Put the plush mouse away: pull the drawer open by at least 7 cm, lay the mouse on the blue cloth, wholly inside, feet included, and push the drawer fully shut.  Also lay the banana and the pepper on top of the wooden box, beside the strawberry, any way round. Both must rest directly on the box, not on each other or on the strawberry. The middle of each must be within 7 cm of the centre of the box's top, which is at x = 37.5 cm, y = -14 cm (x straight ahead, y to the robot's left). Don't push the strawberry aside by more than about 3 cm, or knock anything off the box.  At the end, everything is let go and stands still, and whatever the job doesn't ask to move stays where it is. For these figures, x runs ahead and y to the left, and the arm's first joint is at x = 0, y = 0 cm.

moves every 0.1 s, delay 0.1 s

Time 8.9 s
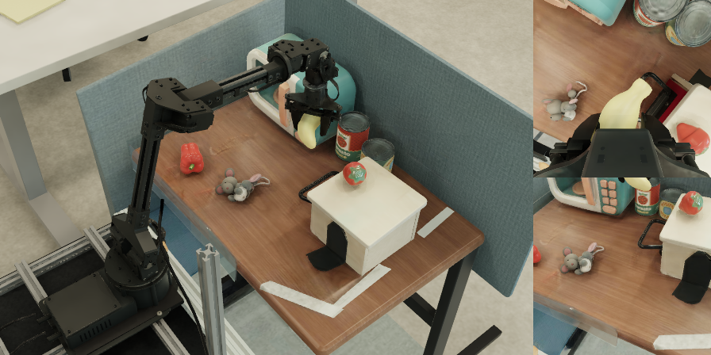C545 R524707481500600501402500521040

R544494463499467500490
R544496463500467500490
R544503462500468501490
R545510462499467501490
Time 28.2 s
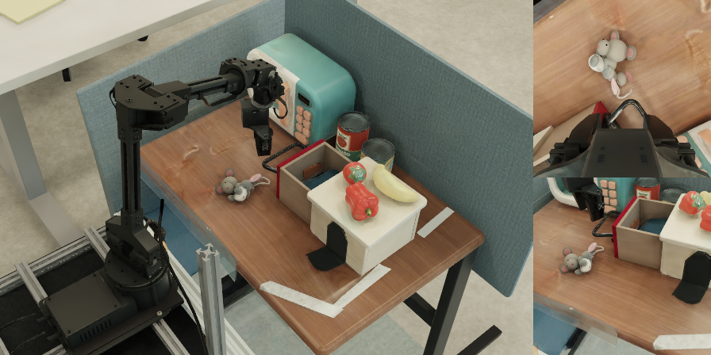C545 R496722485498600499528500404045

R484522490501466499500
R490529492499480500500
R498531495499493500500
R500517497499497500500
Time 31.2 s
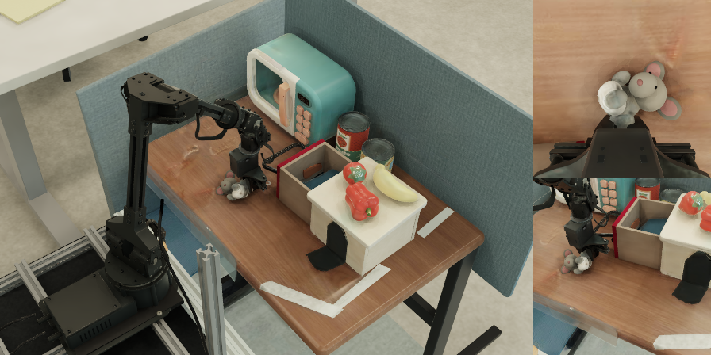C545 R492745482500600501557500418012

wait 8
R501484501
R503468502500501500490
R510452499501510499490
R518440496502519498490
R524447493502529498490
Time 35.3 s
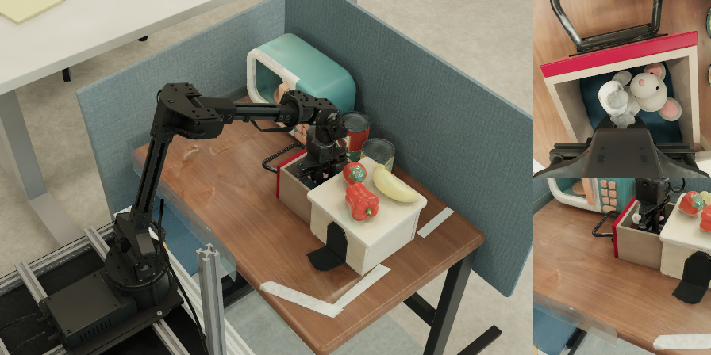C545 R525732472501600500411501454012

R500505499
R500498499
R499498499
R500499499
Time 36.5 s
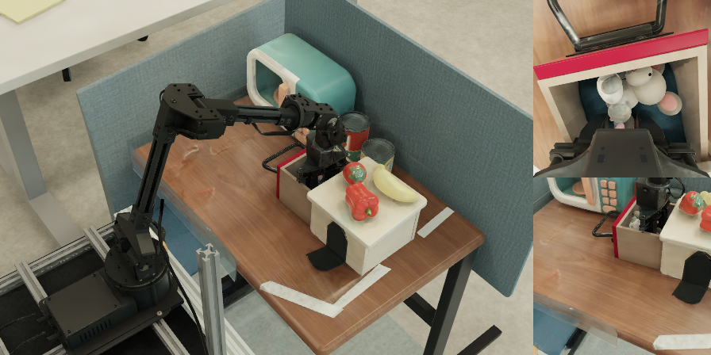C545 R525733471500600500411500454031

hold
hold
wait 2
R500484501
R501469501
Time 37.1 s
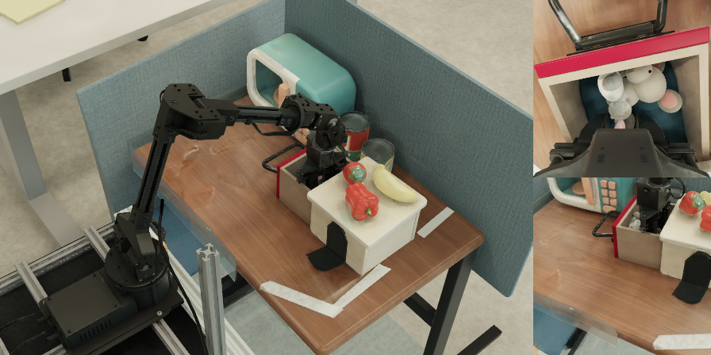C545 R524732471498600499412497453031

R498460508501499498500
R493457513501498498500
R480469529501494498500
R470483543500491498500
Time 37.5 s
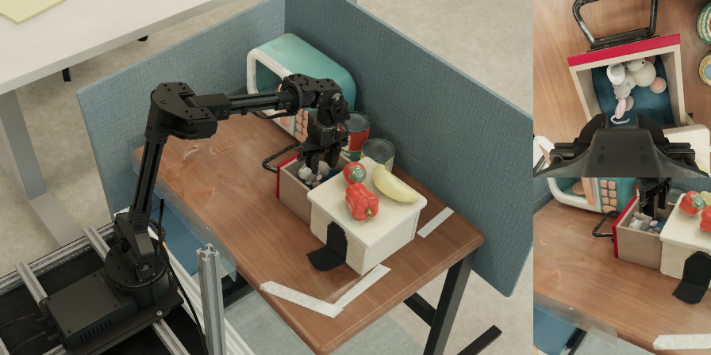C545 R523718474499600499412499453031

R462499555500488499500
R460509560500487499500
R462519554500488500500
R464527550500488500500
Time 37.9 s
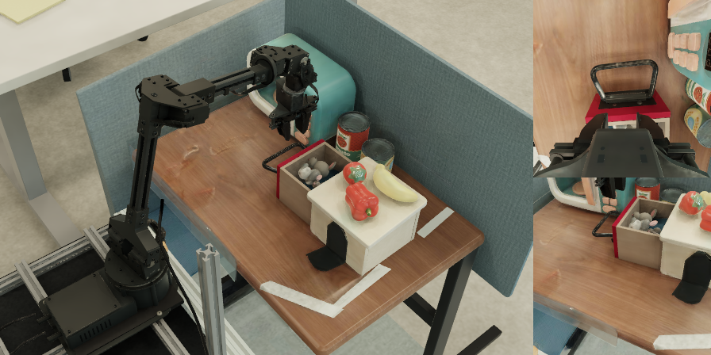C545 R508718494500600499420499440031

R474539533500492500500
R482548517500496500500
R491539503
R498529497498501501500
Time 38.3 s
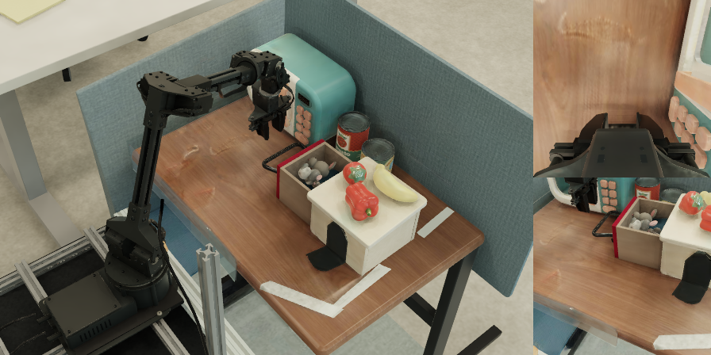C545 R501733504500600500425500433031

R501511498
R500500499
hold
hold
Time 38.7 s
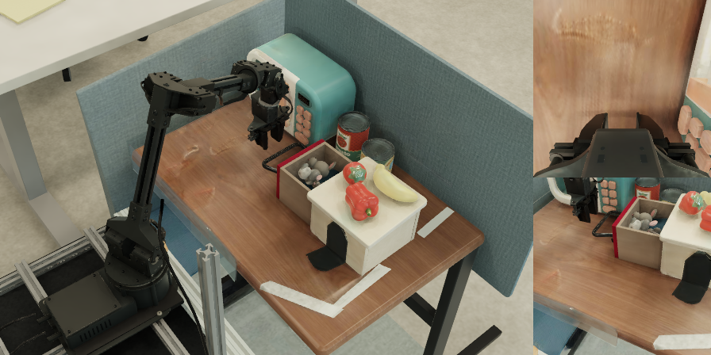C545 R501735504500600500425500434031

hold
hold
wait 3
R501510499
R503521497
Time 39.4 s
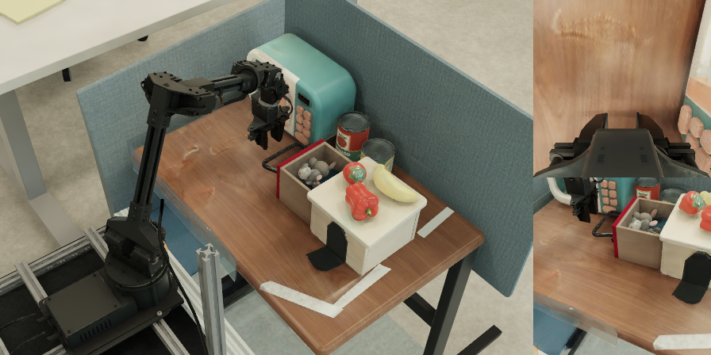C545 R501735504501600500425501434031

R508514490
R511503483499501501500
R518497477
R523499472
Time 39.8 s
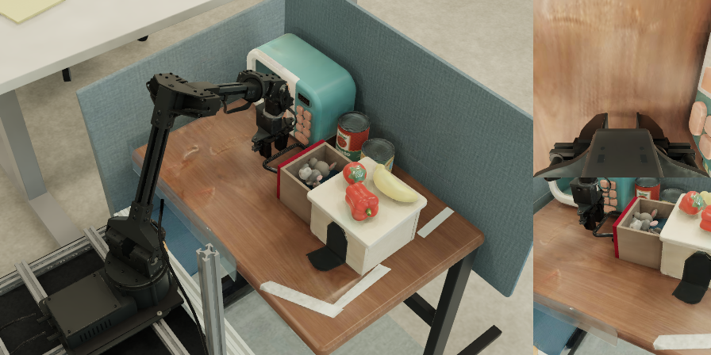C545 R503740500498600499425498434031

R529500464
R533499461500503499500
R531500464
R528499467
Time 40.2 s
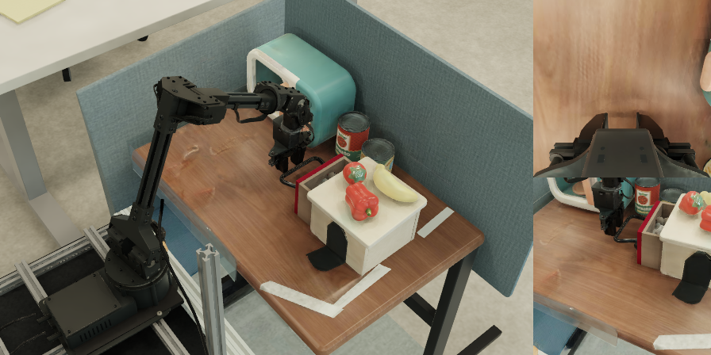C545 R513740488498600500424498435031

R522499474
R517499480
R515497485
R515496487
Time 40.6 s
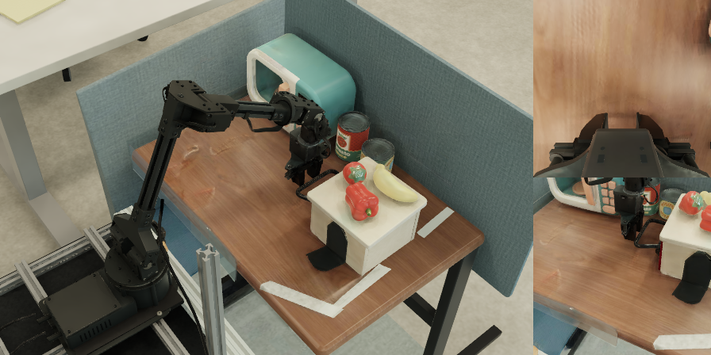C545 R519740482498600500424498435031

R511499491
R507501497499499499500
R501498503
R495495509
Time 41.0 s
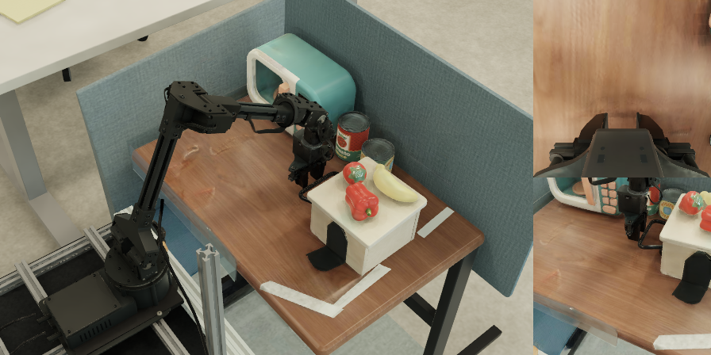C545 R520739481498600501424499435031

R492492512
R490492514
R495496509
R500500503
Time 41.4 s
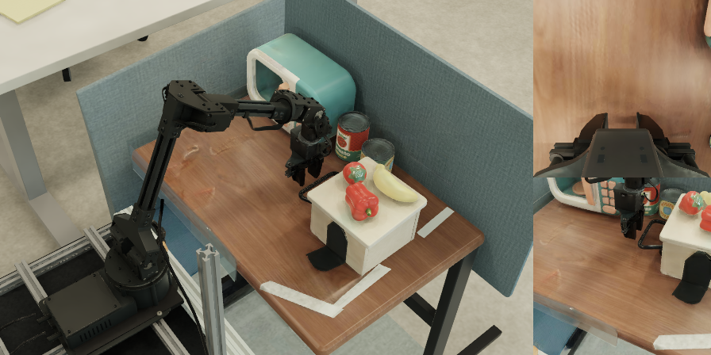C545 R518738484498600500423498436031

hold
R502499501
R501498501
R501499501
R501499501
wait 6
R494490501500502500524
R486481502500504500524
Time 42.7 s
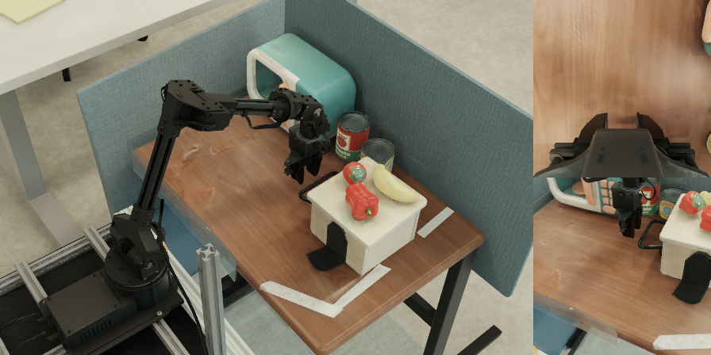C545 R518738484498600499423498436041

R477467504500507500514
R470457507500509500500
R471456508501508499500
R475458508501507499500
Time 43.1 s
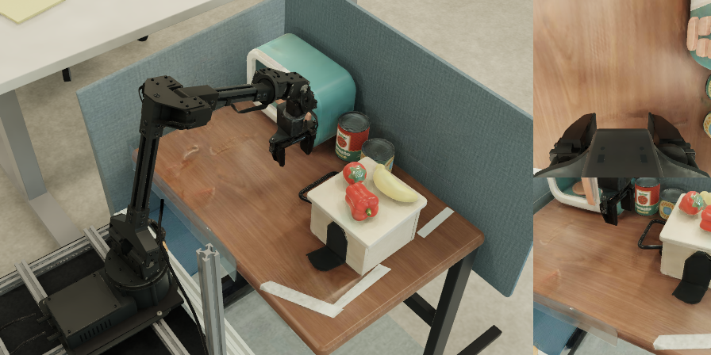C545 R509723486499600500415499447054

R481468505500505500500
R487478504501503500500
R495492502
R500501500
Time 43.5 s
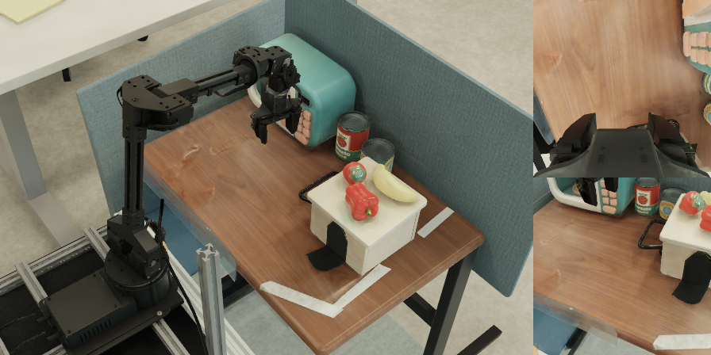C545 R504714487499600500412499452054

R500503500
hold
hold
hold
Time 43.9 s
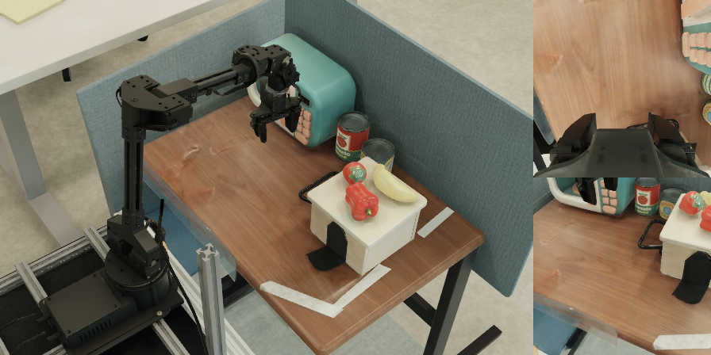C545 R504714487499600500412499452054

hold
hold
hold
hold
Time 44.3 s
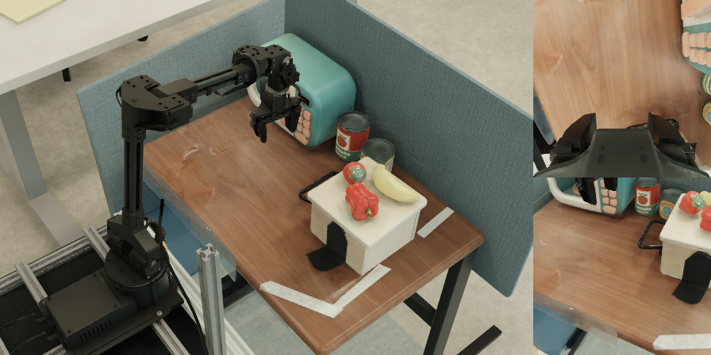C545 R504714487499600500412499452054

hold
hold
hold
hold
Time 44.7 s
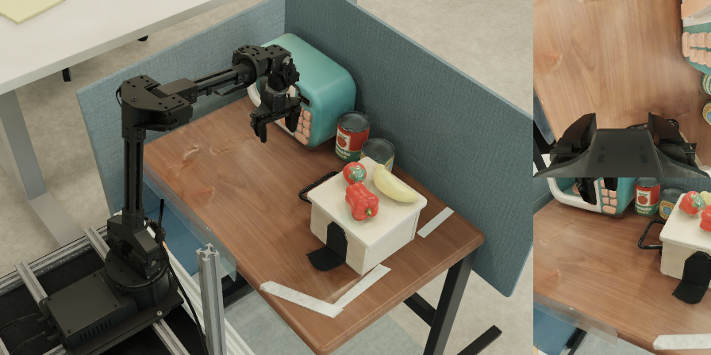C545 R504714487499600500412499452054

done
